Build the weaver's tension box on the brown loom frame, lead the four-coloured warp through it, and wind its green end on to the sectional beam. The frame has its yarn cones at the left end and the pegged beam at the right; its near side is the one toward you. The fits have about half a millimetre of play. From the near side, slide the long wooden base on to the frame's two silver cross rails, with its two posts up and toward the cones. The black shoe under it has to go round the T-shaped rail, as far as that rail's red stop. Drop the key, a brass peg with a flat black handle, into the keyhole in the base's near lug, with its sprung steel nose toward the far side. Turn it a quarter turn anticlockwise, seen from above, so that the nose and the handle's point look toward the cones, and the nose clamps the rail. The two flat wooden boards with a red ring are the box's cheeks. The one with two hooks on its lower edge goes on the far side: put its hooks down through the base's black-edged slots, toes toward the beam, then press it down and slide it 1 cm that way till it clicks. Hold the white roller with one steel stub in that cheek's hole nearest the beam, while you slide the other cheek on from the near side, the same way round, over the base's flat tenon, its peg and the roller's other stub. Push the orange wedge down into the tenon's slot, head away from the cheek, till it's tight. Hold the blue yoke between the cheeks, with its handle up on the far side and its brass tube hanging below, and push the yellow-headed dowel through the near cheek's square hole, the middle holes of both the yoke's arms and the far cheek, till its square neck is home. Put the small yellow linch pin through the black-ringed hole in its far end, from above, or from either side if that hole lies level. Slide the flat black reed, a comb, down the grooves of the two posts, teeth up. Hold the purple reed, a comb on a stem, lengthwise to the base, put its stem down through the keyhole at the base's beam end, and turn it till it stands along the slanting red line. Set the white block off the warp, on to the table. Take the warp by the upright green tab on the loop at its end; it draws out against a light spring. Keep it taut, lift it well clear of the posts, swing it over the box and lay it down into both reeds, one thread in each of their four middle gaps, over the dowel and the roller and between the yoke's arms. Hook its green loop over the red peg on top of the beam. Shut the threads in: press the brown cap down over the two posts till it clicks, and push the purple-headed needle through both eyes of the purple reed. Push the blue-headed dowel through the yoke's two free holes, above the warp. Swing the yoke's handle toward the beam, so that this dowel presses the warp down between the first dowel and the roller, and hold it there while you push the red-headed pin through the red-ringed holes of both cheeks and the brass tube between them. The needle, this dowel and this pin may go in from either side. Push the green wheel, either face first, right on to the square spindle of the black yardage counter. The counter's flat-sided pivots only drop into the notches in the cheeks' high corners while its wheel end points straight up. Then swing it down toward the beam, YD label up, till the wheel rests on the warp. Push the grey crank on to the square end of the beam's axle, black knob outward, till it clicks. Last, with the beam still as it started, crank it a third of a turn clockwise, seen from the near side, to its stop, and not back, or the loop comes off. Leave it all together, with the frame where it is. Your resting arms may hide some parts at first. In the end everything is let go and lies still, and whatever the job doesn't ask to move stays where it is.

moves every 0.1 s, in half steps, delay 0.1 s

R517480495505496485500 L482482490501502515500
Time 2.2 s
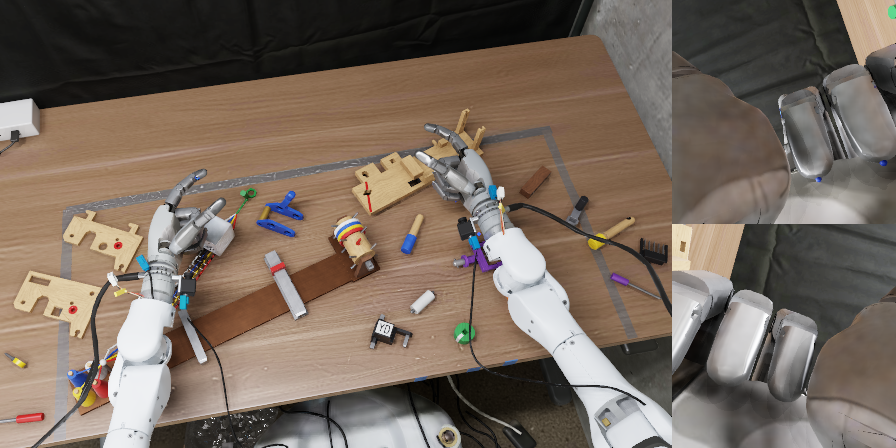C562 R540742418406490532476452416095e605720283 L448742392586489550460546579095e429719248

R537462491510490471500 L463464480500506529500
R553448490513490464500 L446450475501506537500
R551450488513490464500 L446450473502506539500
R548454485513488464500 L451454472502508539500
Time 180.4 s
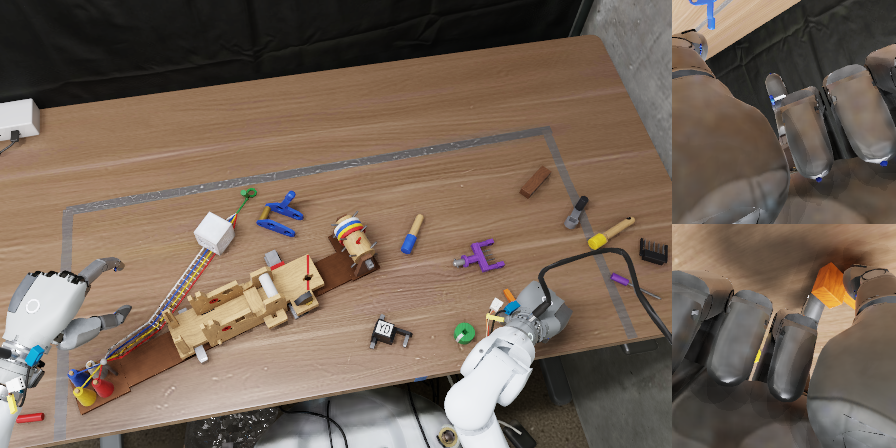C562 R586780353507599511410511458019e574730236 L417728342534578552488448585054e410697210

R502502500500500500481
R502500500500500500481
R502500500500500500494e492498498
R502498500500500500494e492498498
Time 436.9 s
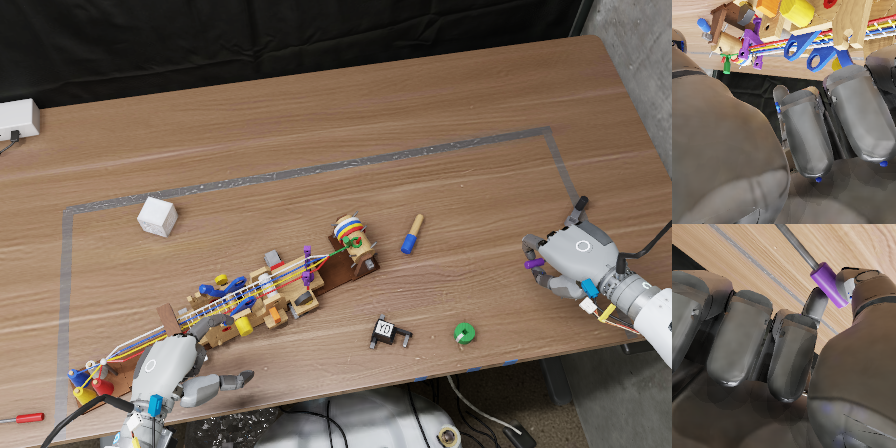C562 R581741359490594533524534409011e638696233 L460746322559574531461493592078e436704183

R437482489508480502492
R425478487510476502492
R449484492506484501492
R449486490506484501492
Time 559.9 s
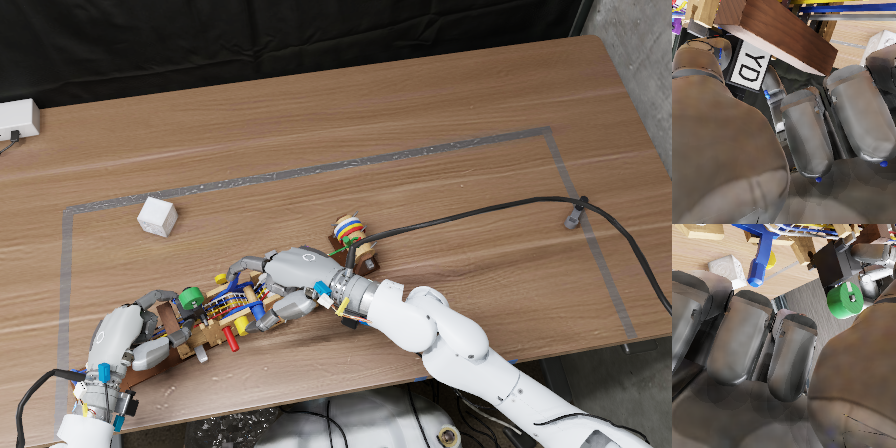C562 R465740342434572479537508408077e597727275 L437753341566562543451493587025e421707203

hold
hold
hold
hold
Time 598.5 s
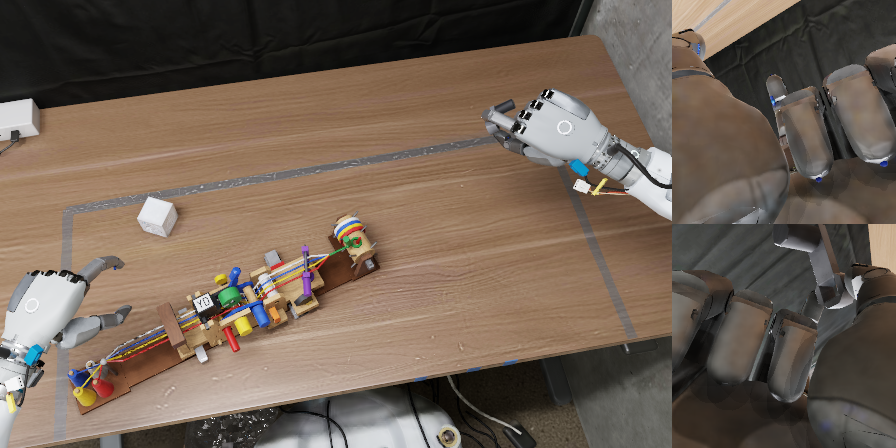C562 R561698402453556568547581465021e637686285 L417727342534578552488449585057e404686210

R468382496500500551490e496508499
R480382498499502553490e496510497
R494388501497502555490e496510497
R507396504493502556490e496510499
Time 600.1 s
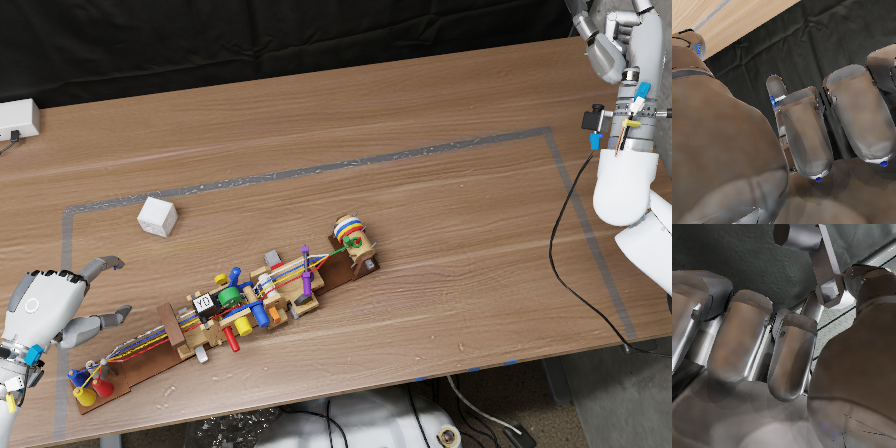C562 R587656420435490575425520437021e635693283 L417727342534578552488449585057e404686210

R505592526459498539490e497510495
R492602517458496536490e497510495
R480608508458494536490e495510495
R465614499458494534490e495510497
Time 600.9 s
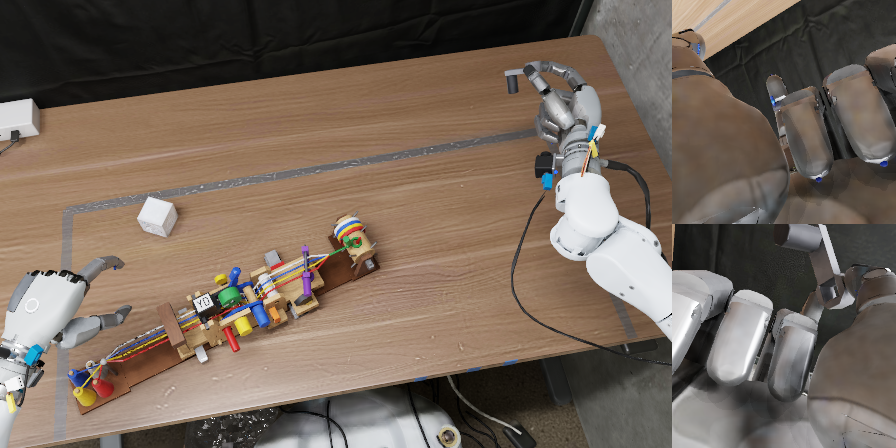C562 R577700421430502571441442444021e633697282 L417727342534578552488449585057e404686210

R420596451459484522490e496508497
R414590440459484522490e496508497
R414578433463482521490e497508495
R412570429465482520490e497508495
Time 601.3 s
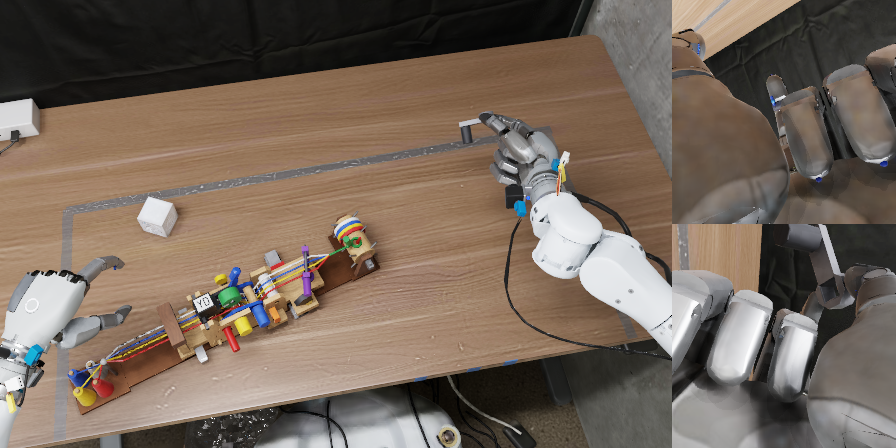C562 R560718410421509561458419458021e632698281 L417727342534578552488449585057e404686210

R414564423465482520490e497508495
R414552419468480518490e496508497
R421544419471480514490e496508497
R427536418471480514490e496508497
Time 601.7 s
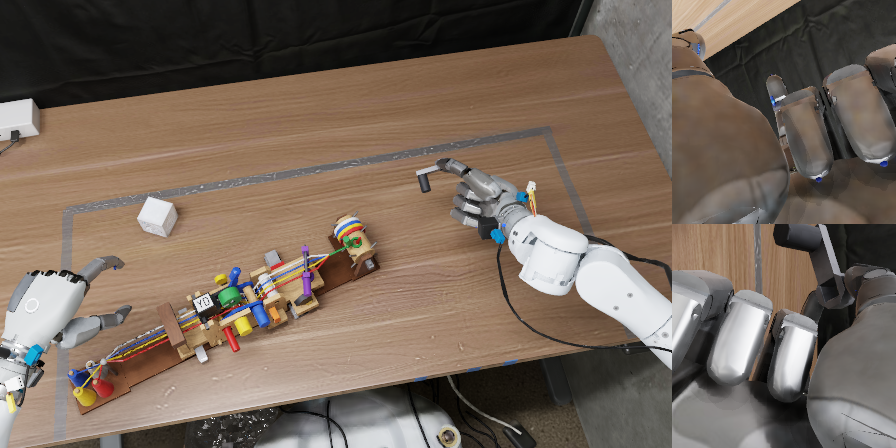C562 R543729394412511547475407475021e632699280 L417727342534578552488449585057e404686210

R430526421473482513490e496506497
R437518426477484512490e496506497
R443512429481484512490e498504498
R448510432482484511490e498504498
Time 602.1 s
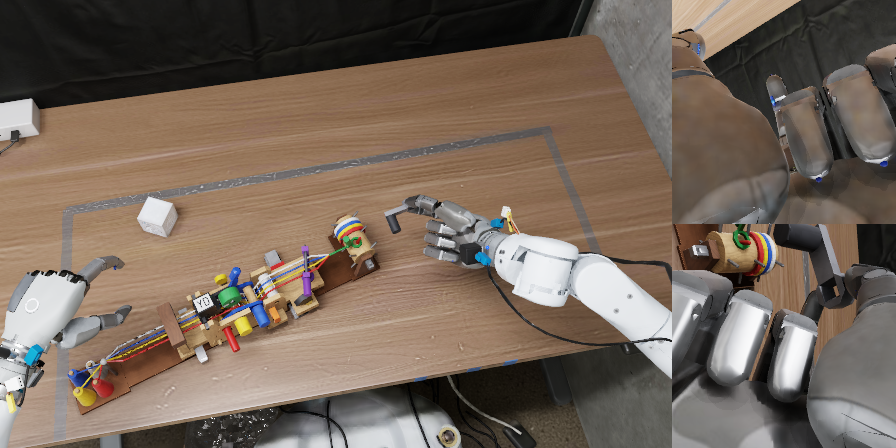C562 R529733379406509534487401489021e631700280 L417727342534578552488449585057e404686210

R456508436484486509490e498504498
R464504446486488507490e498504498
R470502455489490506490e498504500
R477502465491492504490e498504500
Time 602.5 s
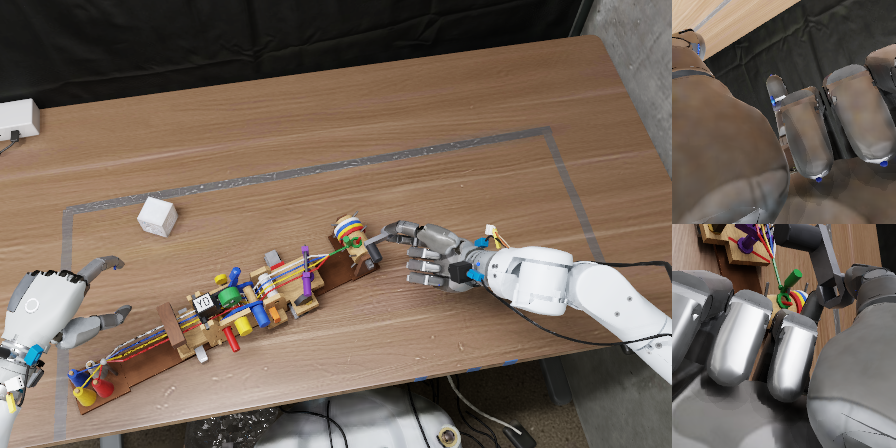C562 R522733368403506525493400499021e631701279 L417727342534578552488449585057e404686210

R483502474493494503490e498502500
R489502483e498502500
R495500493e500500500
R496500497
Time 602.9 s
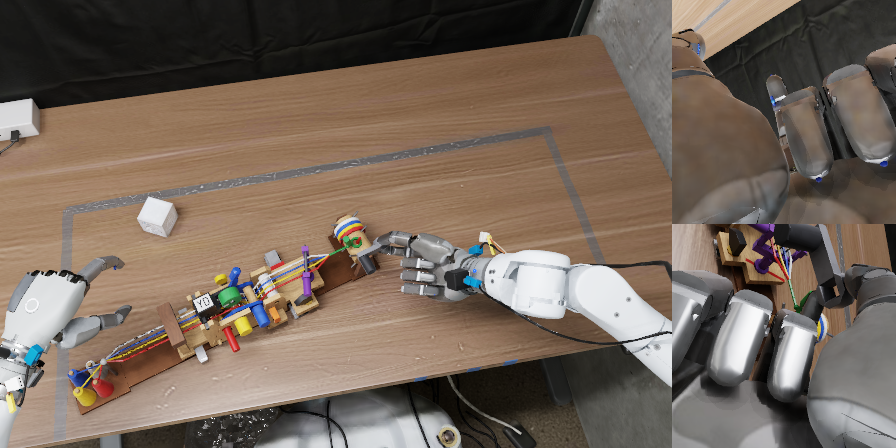C562 R520733364403506522495400501021e631701279 L417727342534578552488449585057e404686210

hold
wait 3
R505530495 L526510501
R508558489 L553520503496498499500
R511578478 L571530500495498497521
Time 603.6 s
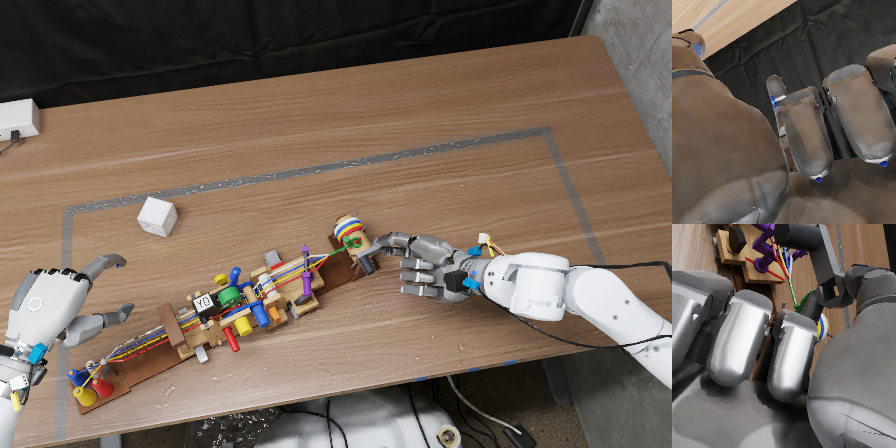C562 R520738364403505522494400500021e631701278 L421728343533579552487449585057e405687209

R509580473e513496476 L574530499495500495521
R509578475e512494480 L570528498497500495510
R507580485 L571528500497500495500
R501578494 L573528501495498495500
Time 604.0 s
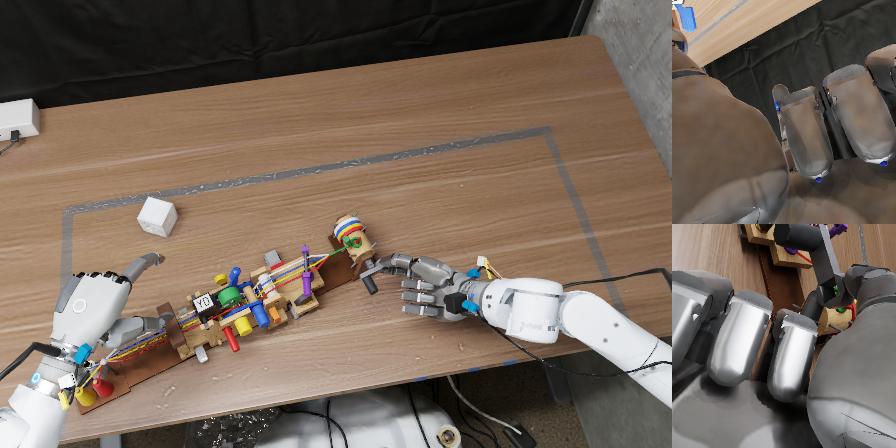C562 R522752361403506522494400500021e632703274 L434734344535579551485451586077e408691206

R498576502 L575528501495498495500
R492562511 L575526501497500495500
R488548518 L575528501497500495500
R485538523 L575526501495498495500
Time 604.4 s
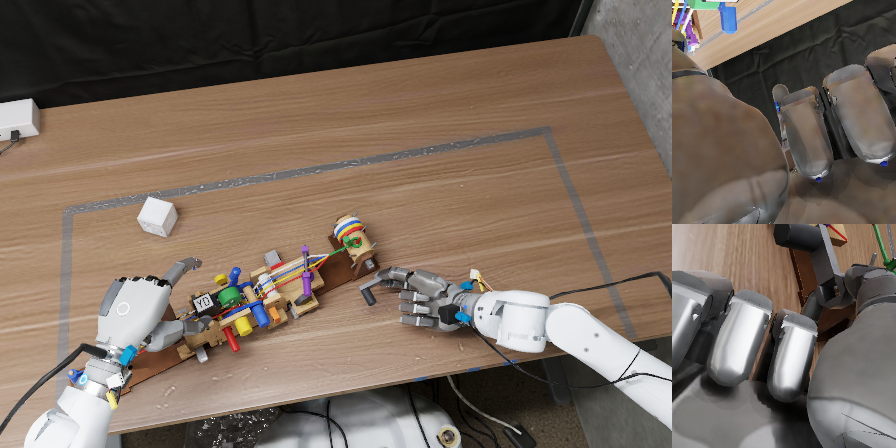C562 R521765363403506522494400501021e628707274 L448739344536580549483454587077e411696205

R489522514 L577526501495498495500
R495508503 L577524501
L575524503497500495500
L575524503495500493500
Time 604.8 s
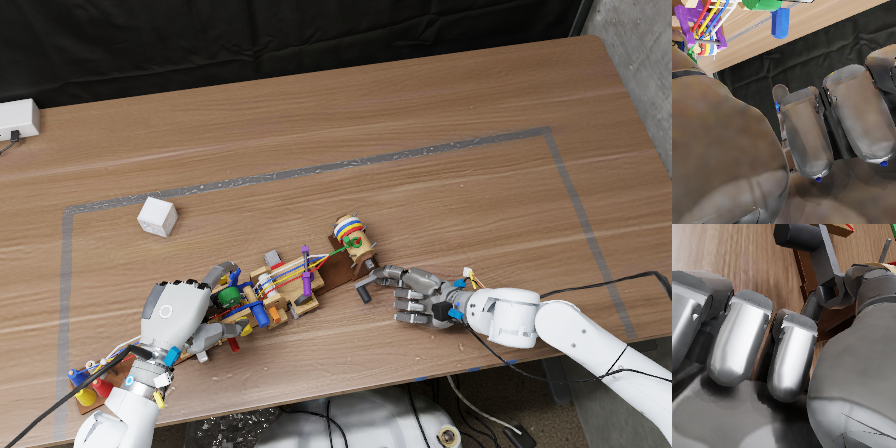C562 R520768365403506522494400501021e626709275 L462745345537580547481457588077e416702206

L577524503497498493500
L577524503497498495500
L577524501495500495500
L575524503495500495500
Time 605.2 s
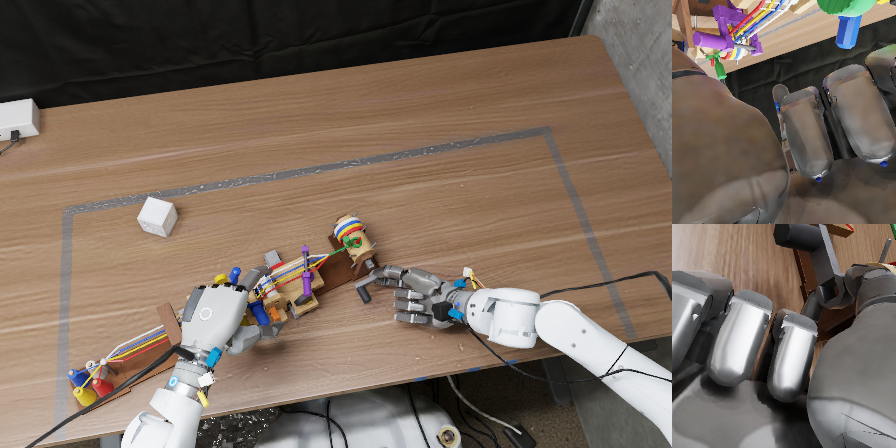C562 R520768365403506522494400501021e626709275 L475750345538581545479460589077e422709207

L575524503497498495500
L575522503497498493500
L569520502497500493500
L556518503497500495500
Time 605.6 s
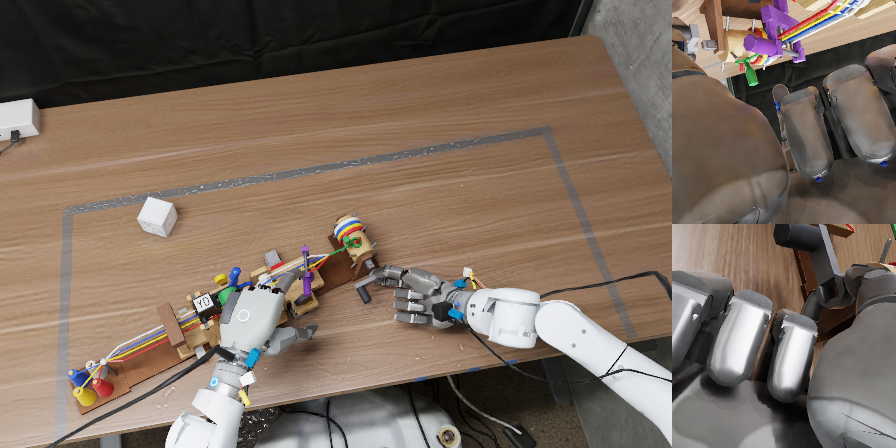C562 R520768365403506522494400501021e626709275 L489755346540580544477462590077e428715209

L544516503
L526508501
L520508500498498498500
L520508502
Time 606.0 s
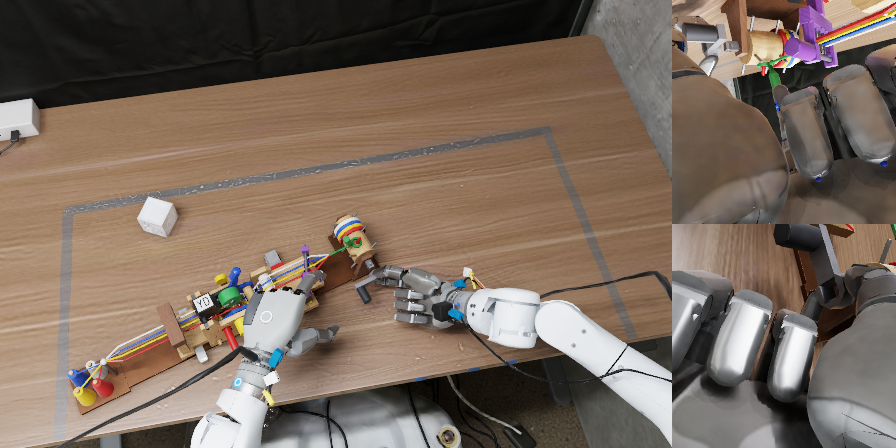C562 R520768365403506522494400501021e626709275 L495757346541580544476464590077e432718210

L524508501
L518508502
L516508501498500500500
L514506501
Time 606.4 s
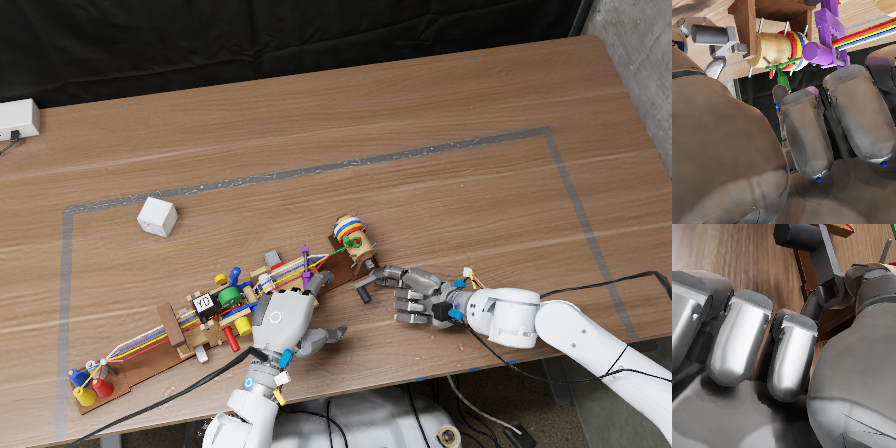C562 R520768365403506522494400501021e626709275 L499759346541581543475464590077e435720211

L516504501498498498500
L514506501
L510504500
L504502501
